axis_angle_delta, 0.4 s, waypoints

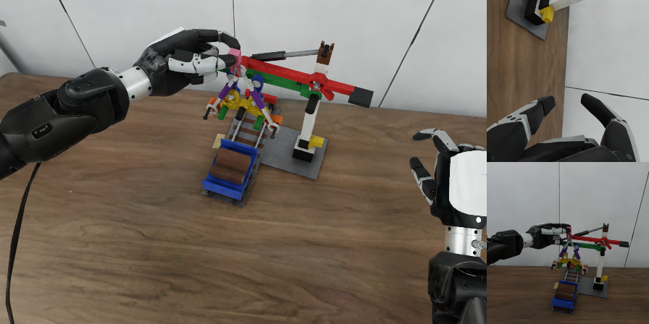R 528 -302 188, 75 27 -60, 61 6 79, 29, tips -9 130 178, -6 180 173, -12 129 110, -34 125 105, -51 127 109. L 586 18 317, -16 -95 28, 98 -17 -2, 11, tips 50 141 168, 46 173 161, 41 132 105, 62 128 97, 78 128 96. Camera 170 -50 759, 46 6 -88, 12 -99 -1

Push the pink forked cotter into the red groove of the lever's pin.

right position: 0.0 0.0 0.0; rotation: 0.69 -0.68 -0.26 0.1; gripper: 3.3; thumb: 0.0 0.1 0.0; index: 0.0 0.0 0.0
left position: 0.0 -0.2 -0.5; rotation: -0.20 -0.90 -0.38 0.8; gripper: 0.0; thumb: 0.0 0.0 0.0
